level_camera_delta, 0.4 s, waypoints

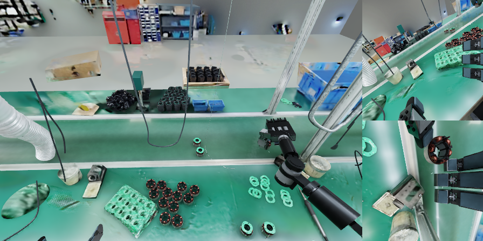R 469 712 617, 15 97 -18, -77 0 -64, 32, tips -112 -62 133, -116 -120 131, -76 -119 128, -53 -137 121. L -408 678 176, -29 35 89, 95 3 30, 114, tips -111 41 144, -161 175 130, -136 197 130, -109 215 122. Base. Camera 819, 0 66 75, 100 0 0

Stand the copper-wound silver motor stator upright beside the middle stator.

R487492498500500500498t500500500i500500500m500500500r500501500 L500500500500500500500t500500500i500499500m501499500r500500500 B500500500
